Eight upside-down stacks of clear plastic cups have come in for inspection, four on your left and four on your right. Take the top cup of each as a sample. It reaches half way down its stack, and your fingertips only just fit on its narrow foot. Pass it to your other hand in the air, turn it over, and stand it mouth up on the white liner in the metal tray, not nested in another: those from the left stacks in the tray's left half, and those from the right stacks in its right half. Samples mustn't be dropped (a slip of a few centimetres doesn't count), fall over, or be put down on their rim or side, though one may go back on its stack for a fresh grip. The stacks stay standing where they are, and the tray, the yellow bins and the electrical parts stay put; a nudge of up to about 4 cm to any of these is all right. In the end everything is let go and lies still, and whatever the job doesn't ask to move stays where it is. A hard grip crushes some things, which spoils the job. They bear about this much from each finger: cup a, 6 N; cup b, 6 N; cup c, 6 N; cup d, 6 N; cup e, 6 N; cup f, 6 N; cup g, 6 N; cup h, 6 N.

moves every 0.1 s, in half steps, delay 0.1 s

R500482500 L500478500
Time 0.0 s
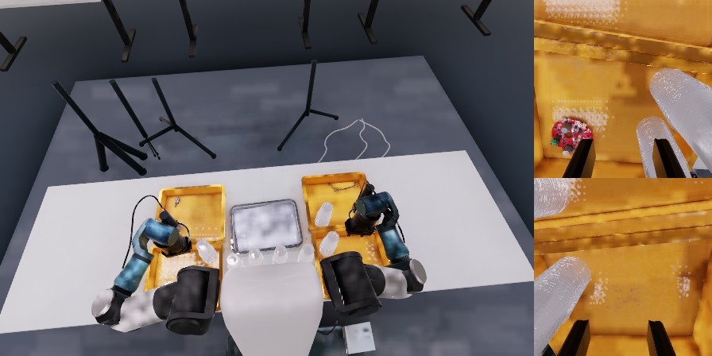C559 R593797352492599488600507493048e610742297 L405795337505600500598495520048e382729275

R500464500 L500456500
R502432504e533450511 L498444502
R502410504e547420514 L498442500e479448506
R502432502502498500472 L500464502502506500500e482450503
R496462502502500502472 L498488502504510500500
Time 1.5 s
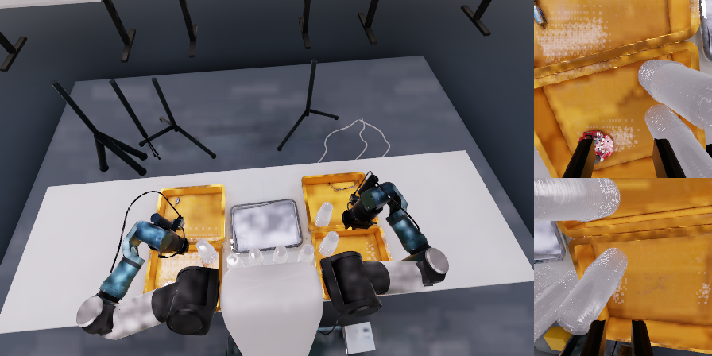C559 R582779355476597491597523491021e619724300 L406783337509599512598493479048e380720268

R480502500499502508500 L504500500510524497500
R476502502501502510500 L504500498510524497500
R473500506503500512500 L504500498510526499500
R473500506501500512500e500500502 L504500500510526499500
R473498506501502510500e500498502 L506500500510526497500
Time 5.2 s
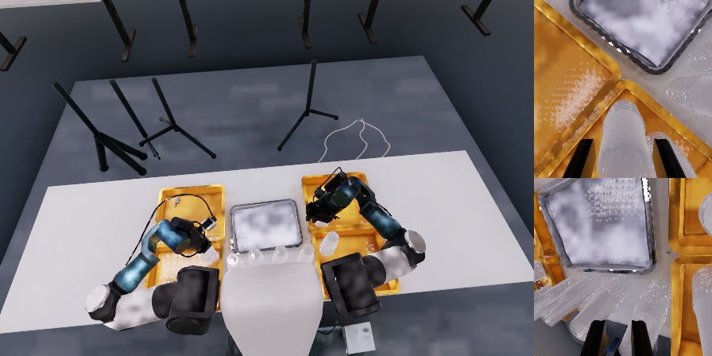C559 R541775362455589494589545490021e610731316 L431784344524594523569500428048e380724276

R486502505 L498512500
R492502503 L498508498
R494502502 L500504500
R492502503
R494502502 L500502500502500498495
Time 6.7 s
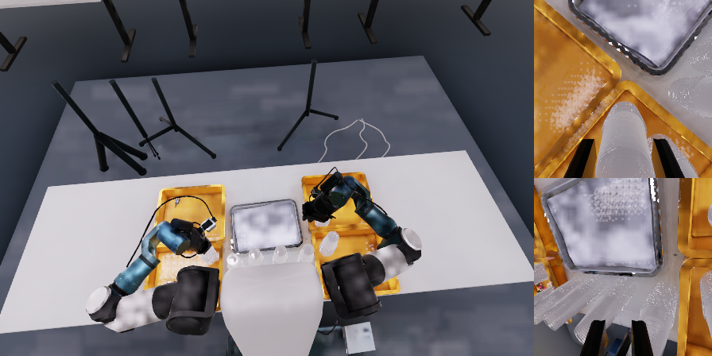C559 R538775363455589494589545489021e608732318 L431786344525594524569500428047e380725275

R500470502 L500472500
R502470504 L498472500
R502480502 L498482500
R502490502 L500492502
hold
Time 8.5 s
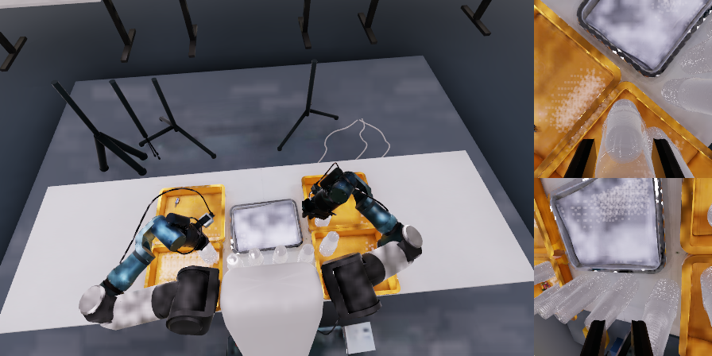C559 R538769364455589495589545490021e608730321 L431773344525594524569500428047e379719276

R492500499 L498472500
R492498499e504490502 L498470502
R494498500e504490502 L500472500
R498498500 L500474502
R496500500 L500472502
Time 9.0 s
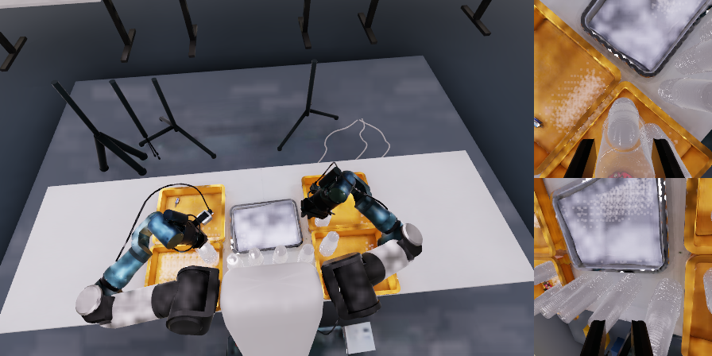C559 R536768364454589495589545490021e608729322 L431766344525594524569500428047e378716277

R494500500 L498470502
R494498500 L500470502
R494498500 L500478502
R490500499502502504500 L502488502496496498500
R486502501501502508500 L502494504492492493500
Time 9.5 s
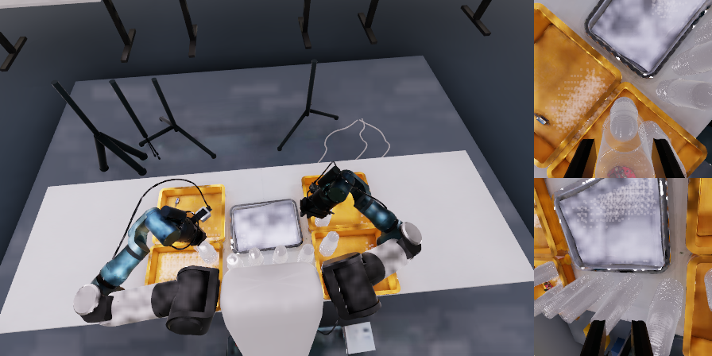C559 R535767364454589495589545490021e608729322 L431760344525594524570499428047e377714279

R480502502501502512500 L503498508489490491500
R476502504501502514500 L505500508487486487500
R476502504501502516500 L505500510487486485500
R476502504501502516500 L505500510487486485500
R476502504501504516500 L507500511489484485500
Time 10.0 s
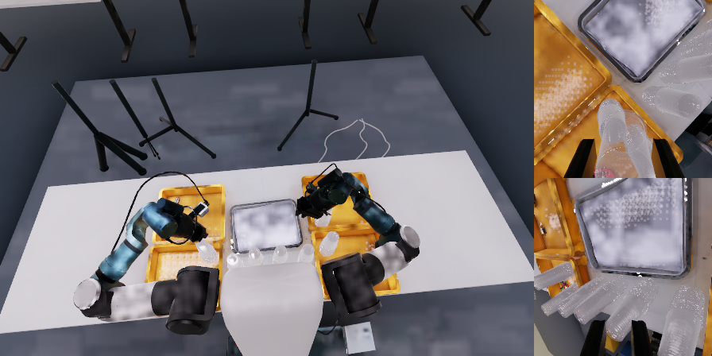C559 R530767365444583498583555490021e607732321 L433759346533593517576484437047e377713282

R474502504501504516500 L507500511489484485500
R476502504501502516500 L507502511487486483500
R476502504501502516500 L507500511489486481500
R476502504501504514500 L507500511489486481500
R474502504501504514500 L507500511489486483500
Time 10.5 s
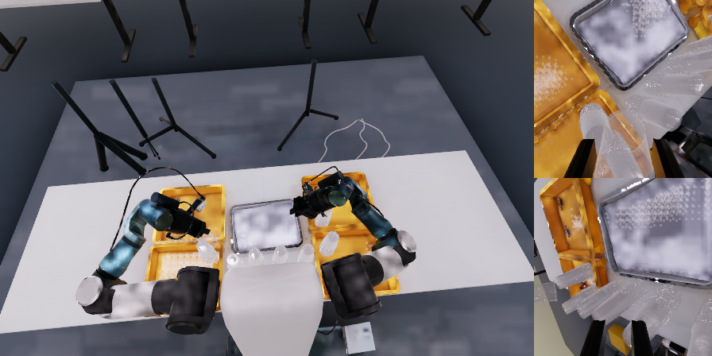C559 R523767366432574501573567489021e605738318 L435759348546588512580465451047e378715284

R476502504503502516500 L507500513489484483500
R476502504501502516500 L507502511491484481500
R476502504501504516500 L507502511491486481500
R473502506501504516500 L507502511491484481500
R476504504501502516500 L507500513491484481500
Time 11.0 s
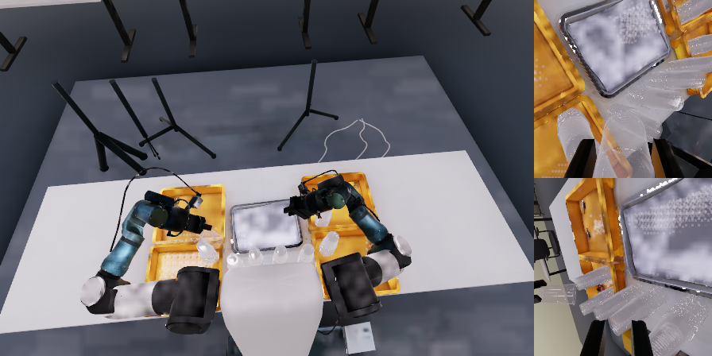C559 R516766368423563504563577489021e602743315 L437759351558581512579449465047e379719284

R476502504501502516500 L507500511492486479500
R476502504501504514500 L507500511494486479500
R475502506501504514500 L507502511493484481500
R476502504501502516500 L505502510493484481500
R476504502501502516500 L507500511494484479500
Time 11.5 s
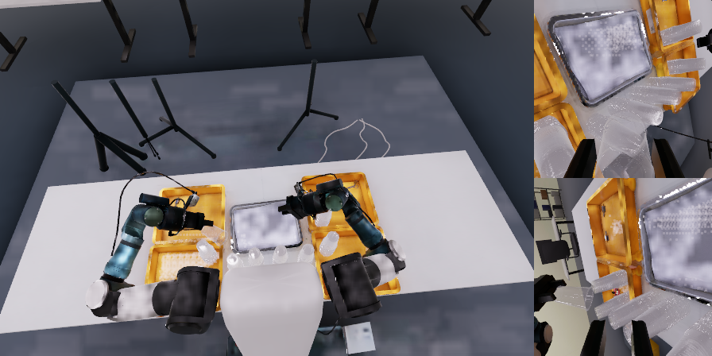C559 R510766369416554506553584490021e599748313 L439758353568572515573435477047e380723282

R476504504501504516500 L507500511494484479500
R476502504501504516500 L505500510496486480500
R474502504501502516500 L505500510498486480500
R474504502501502514500 L505502510496484480500
R474504502499502514500 L505502510496484480500
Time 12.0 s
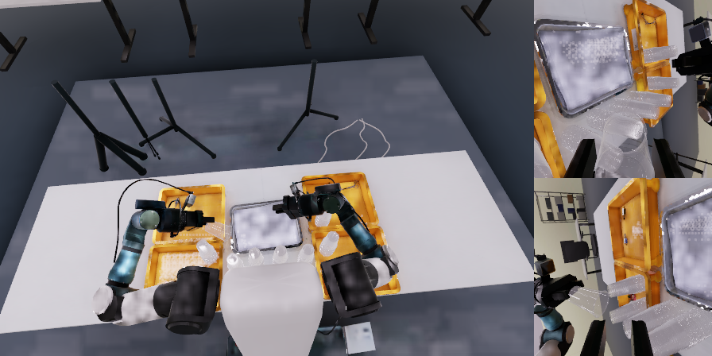C559 R504765371409541510540591492021e594753310 L441758356578559521562422489047e382730279

R476504502499502516500 L505500510498484480500
R474504504501502516500 L505500510498484480500
R474504504501504516500 L505502510498486480500
R474502502501504516500 L505502510500486480500
R476504502499502516500 L505500510500484478500
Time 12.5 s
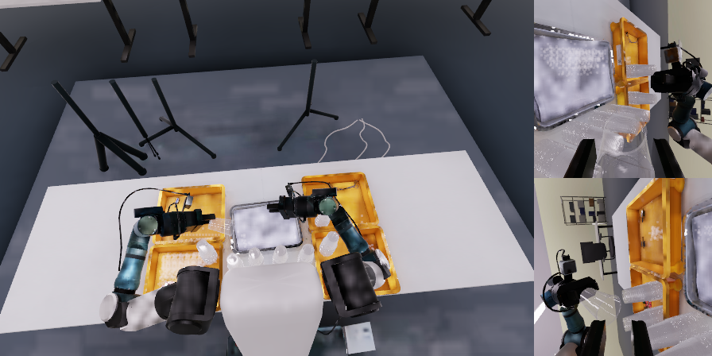C559 R498765372405528512527596493021e588758308 L442758359584545531548412498047e386736275

R476504502499502514500 L505500510500484478500
R474504504501502514500 L505502510500484480500
R474502504501502516500 L505502510502486480500
R474504504499502516500 L505500510502486480500
R474502502501502516500 L505500512502484480500
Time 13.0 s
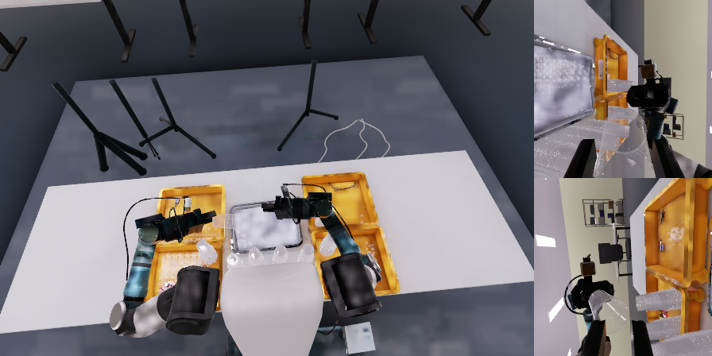C559 R492765373402514514514599494021e581762306 L444757362586529542531405502047e392744270

R474502504501502516500 L505502510502484480500
R476502504499504514500 L507500509502486480500
R478500504499504512500 L507500509503488482500
R482500503501502510500 L506500506503492486500
R486498503499500508500 L506498506501494490500
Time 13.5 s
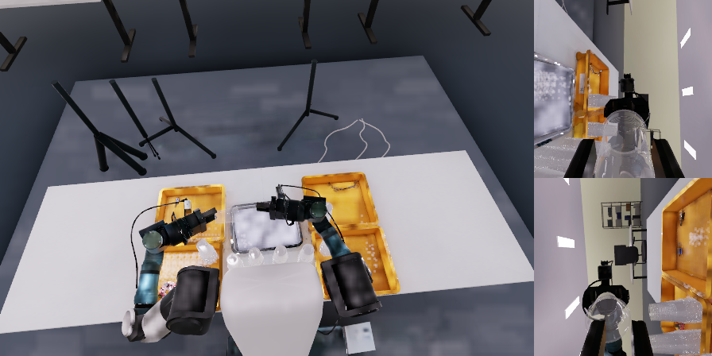C559 R485764374401501516500600496021e573765305 L446757364584513553513401502047e399751267

R486494503500500506500 L505496510501494492500
R486492503502502506500 L507494511501494492500
R488494503e504498506 L507492509502494494500
R488496503500500504500e507496511 L507494509502496494500
R488500501500500502500 L508496507500496494500
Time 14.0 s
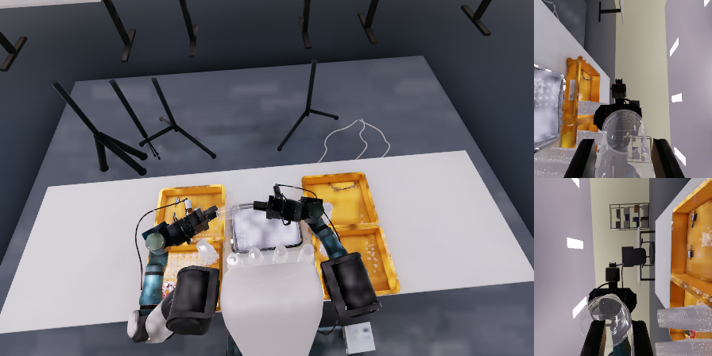C559 R482762375401496517496600496021e570765305 L447755367582507557508400502047e402753266

R490500501500500504500 L506496506
R482490501500500506500 L509490513503494492500
R472482504499502508500 L514482523505492488500
R478486502500500506500 L513488517503494492500
R486494499500500504500e507496511 L508494507
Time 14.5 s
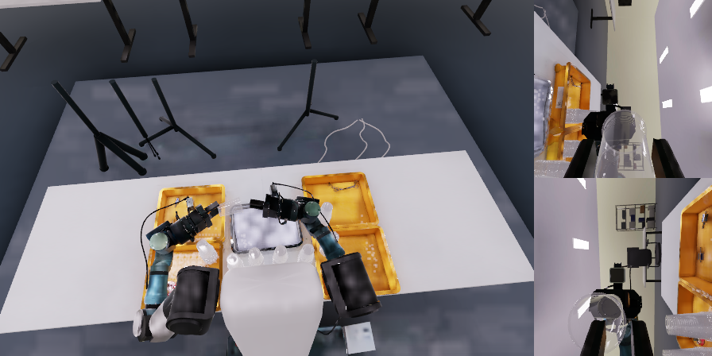C559 R478759376402492517491600497021e569765307 L449752370579501561501400500047e404755267

R494500500e513494509
R498506498
hold
hold
R494500498 L504498502
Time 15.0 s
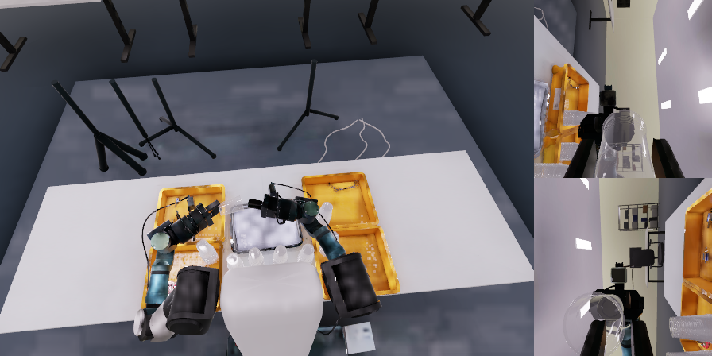C559 R478759376402490518490599497021e570765308 L450752370579501562501400500047e405756267

R490496497 L508496503
R482488495 L516488505
R477482492 L523482508
R481484490e507494511 L520484506
R487488493e509494511 L514490503
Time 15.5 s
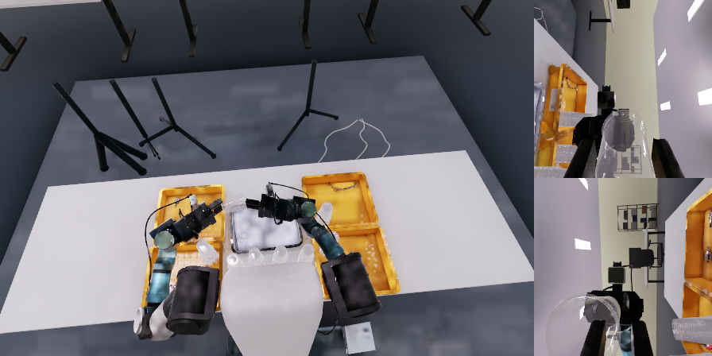C559 R474757375402491518490599496021e569764308 L453749372578501562500400501047e404756268

R494496496 L506496502
R496496498
R498500500500500500487
R498500500500500500487
R500500500500500500494
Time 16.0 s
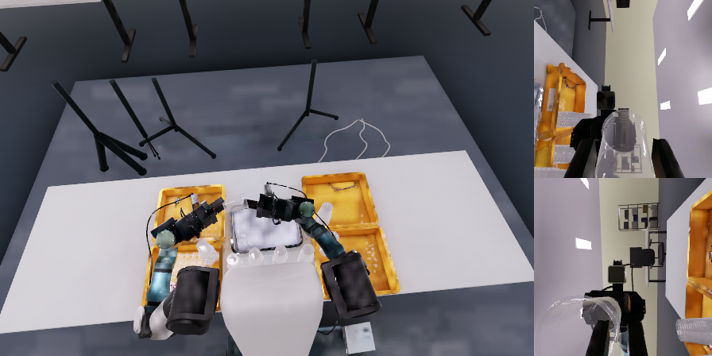C559 R473756375402491518490599496008e571764309 L454749372579501562501400500047e404756269

hold
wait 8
L500500500500500498504
hold
hold
hold
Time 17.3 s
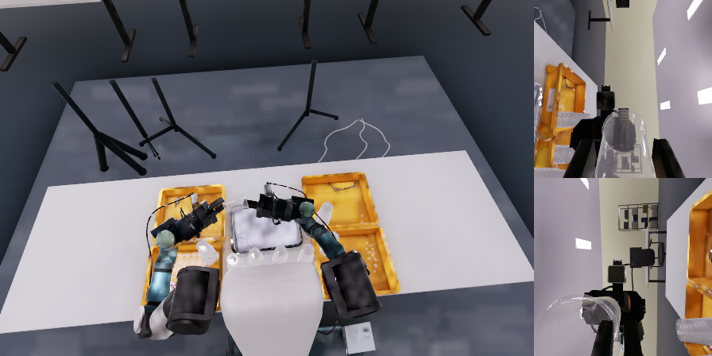C559 R473756375402491518490599496008e571764309 L454749372579500562500400500048e404756269

hold
R504500500 L494500500
R508500501 L488500499
R512500503 L480500498
R516500505 L474500498
R510504503502498494500 L478504494499504508500
R504508500505498488500 L485506491497508514500
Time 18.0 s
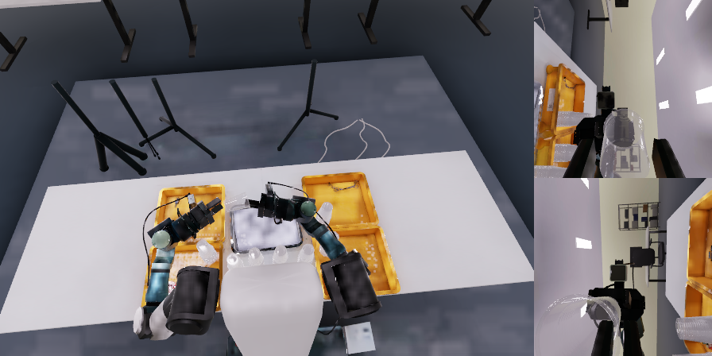C559 R475756375402492517491600497008e573763310 L450749371580501561501400500048e402754269

R500508498510498481500 L489508485496514520500
R498510496512496477500 L490512479498518526500
R498512496514496475500 L490512479500520528500
R498512496514496475500 L489512481500520528500
R498512494514496475500 L489510481502520528500
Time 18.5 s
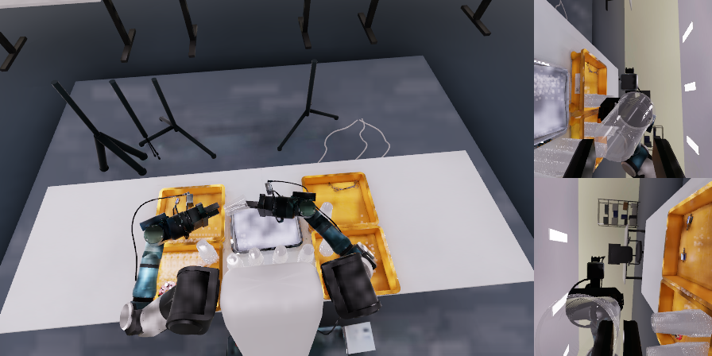C559 R475759375401508515509599505008e578759315 L448751366586518548520402501048e395748272

R498512496512496475500 L490510479504520528500
R498512496512496477500 L490510479504520528500
R498510496514496477500 L489512481504520528500
R498510494514494475500 L489510481506520529500
R498510494514494475500 L490512479508520529500
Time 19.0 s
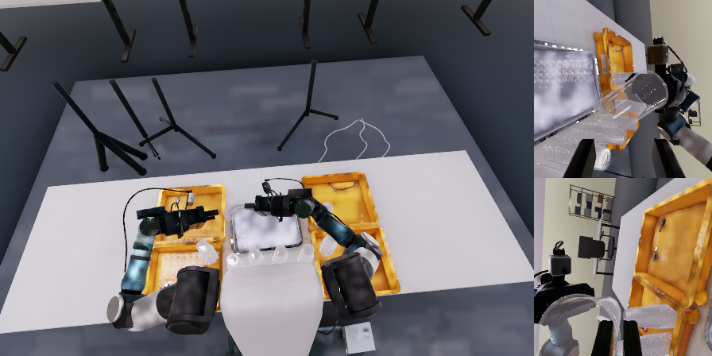C559 R475763373406531514533593518008e582753323 L446755360586541532546412490048e388739276

R498510496512496475500 L492510479508520527500
R498512496512496475500 L492510479508520527500
R498510496514496475500 L492510479512522527500
R498512496512496475500 L492512477512522525500
R498510494512494475500 L492510477512520525500
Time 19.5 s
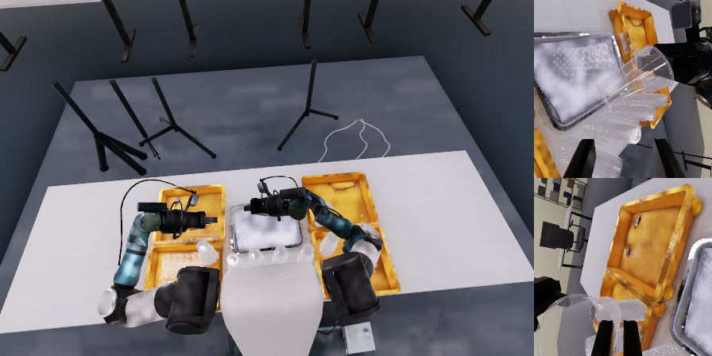C559 R474767372415550515552580529008e582748329 L444758355579558521562426473048e384733279

R498510496514496475500 L490510479514520525500
R498510496514496477500 L490510479514520523500
R498512494512494477500 L490512477514520523500
R496510496512496477500 L490512477516520523500
R494508496512496475500 L490510477518520522500
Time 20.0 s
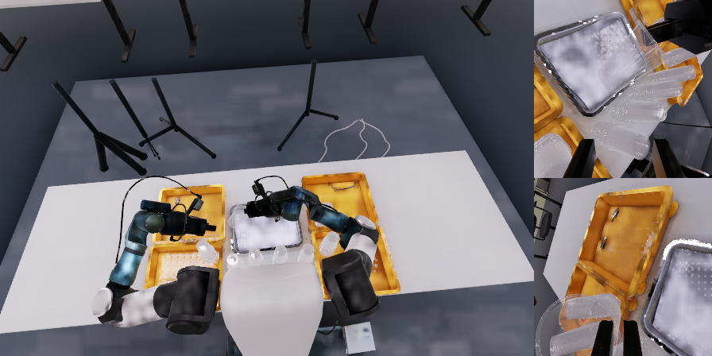C559 R475770372428566519568563539008e578744335 L441761349568571516569446452048e382729278

R494508494512494475500 L490510479519520520500
R494508494512494477500 L490512479519520520500
R496510494512496477500 L490510479521520520500
R496510494512496477500 L492510477521520520500
R494510494512494477500 L492510477521520518500
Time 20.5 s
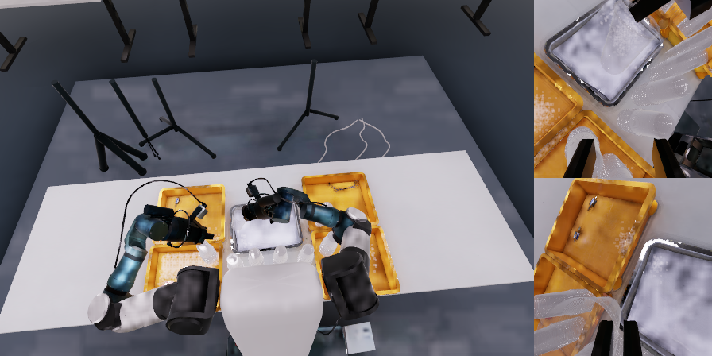C559 R475773371444579524578541547008e571740341 L439763344558580518565469431048e382728273

R496510496512496477500 L492510477521520516500
R496512496512496475500 L492510479523520514500
R496512496512496475500 L492512479523520514500
R496510496512496479500 L492510479521518512500
R496510496510496481500 L492510479519516510500
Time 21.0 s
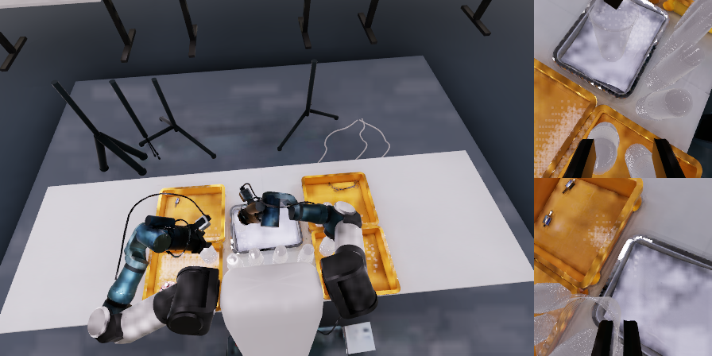C559 R474776370459586531583520553008e563737345 L436766339551582524554491416048e384729265

R496512496507498487500 L492510479514510505500
R496512496505498492500 L492510477508504503500
R498512496 L492510479
R496512496 L492510479
R496512496 L492510479
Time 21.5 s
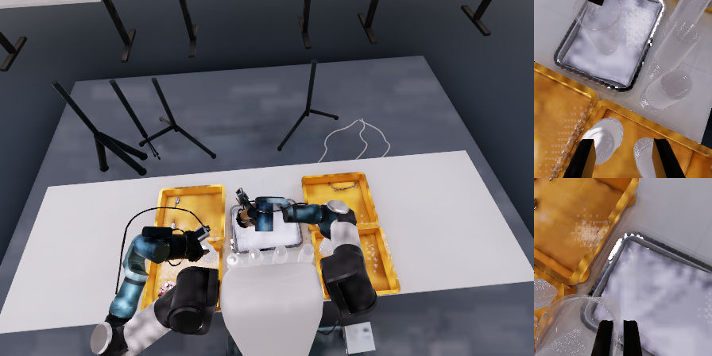C559 R474779369467588535583510555008e558736346 L434769334550582528548500412048e388731255

R498514494 L492510479
R498514494 L492510477
R498516494 L492510477
R498516494 L492510477
R498514494 L492510479
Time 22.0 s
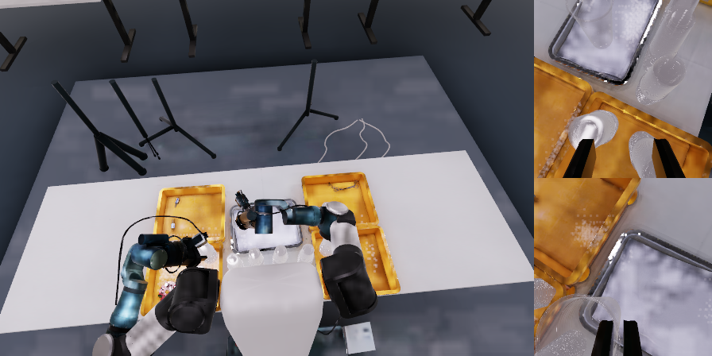C559 R473782368467588535583510555008e558738345 L432771328550582528548501412048e392731248

R496514494 L492510479
R496514494 L492508477
R498514494 L492508477
R498514494 L492510479
R498510496 L495506486
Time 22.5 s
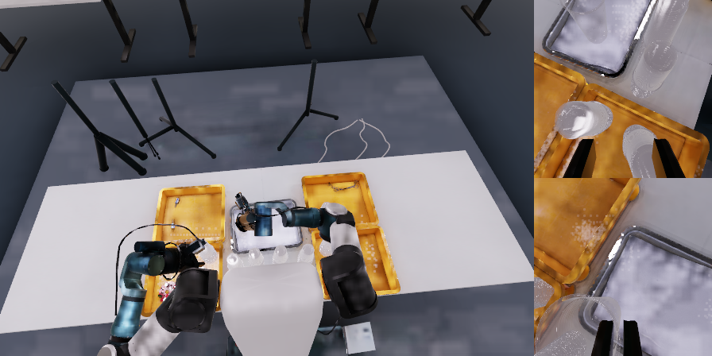C559 R473784367466588535583510555008e558739344 L430773323550582528548501412048e395731242

R498510496 L495506488
R498510496 L495506488
R498510494 L495506486
R498508496 L495504492
R500508498 L495504492
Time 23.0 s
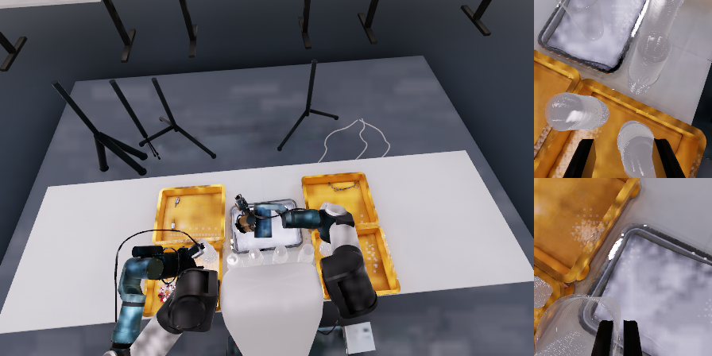C559 R472786366467588535583510555008e558740343 L429775320550582528548501412048e398731238

R500508498 L495504492
R500508496 L495504490e513508491
R498508496 L497504490e513508493
R498506496 L496504494
R498506498 L496504494
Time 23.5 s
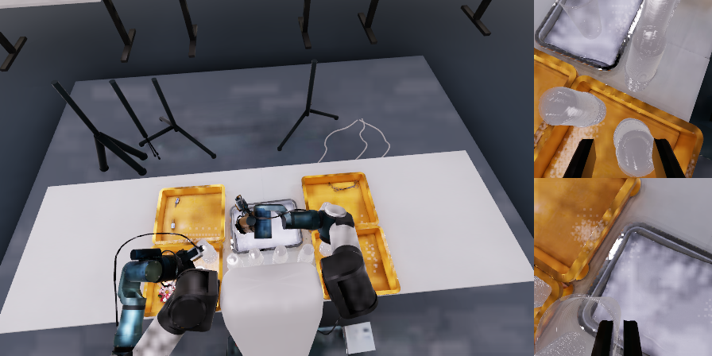C559 R472787366467588535583510555008e558740343 L428776318550582528548500412048e400732236

R500506498 L494504494
R500506496 L494504494
R500506496 L496502494
R498504496 L496502496
R498504498 L496502496
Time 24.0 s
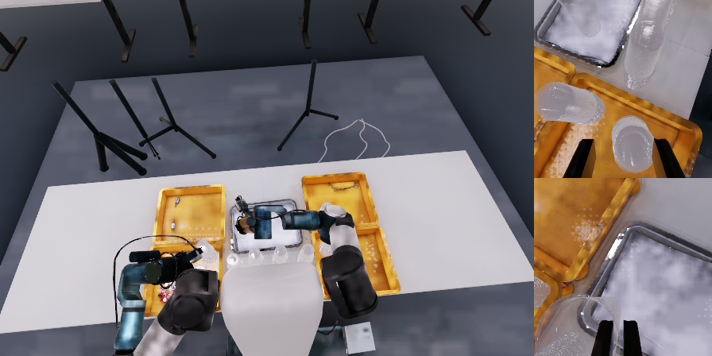C559 R472788366467588535583510555008e558741343 L428777317550582528548501412048e401731235

R498504498 L496502494
R500506498 L498502494
R500506496 L498502496
R500504498 L498502496
R498504498 L496502496
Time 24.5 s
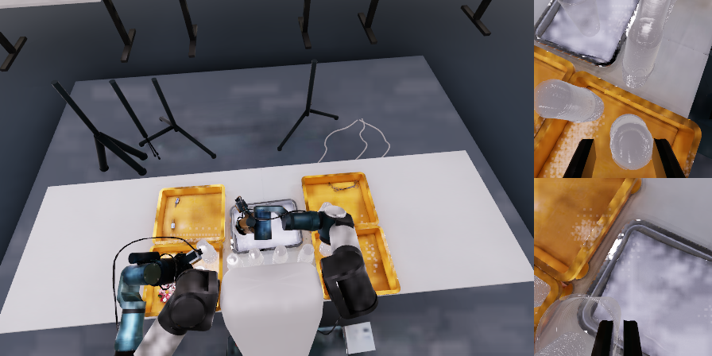C559 R472789366467588534583510555008e557741342 L427777316550582528548501412048e402731234

R498504498 L496502496e508510499
R500504498 L496502494e510510499
R500504498 L496502498
R500504498 L496502498
L498502498
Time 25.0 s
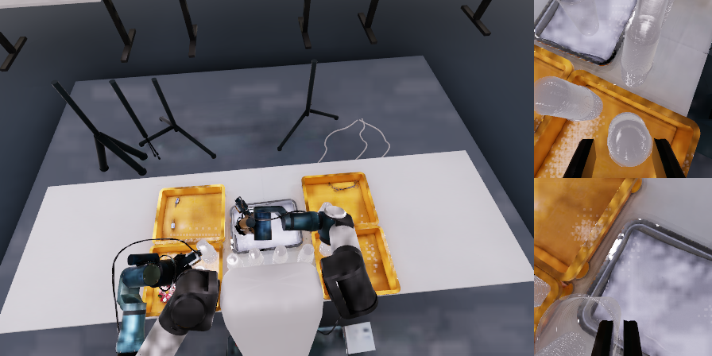C559 R472790365467588534583510555008e557742342 L427777315550582528548501412048e403732234

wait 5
R500504500 L504504500500502500500
R500508500 L508506501498504500500
R500516500 L516508503498508502500
R500522500 L520510506500510502500
R500526500 L524510506500512502500
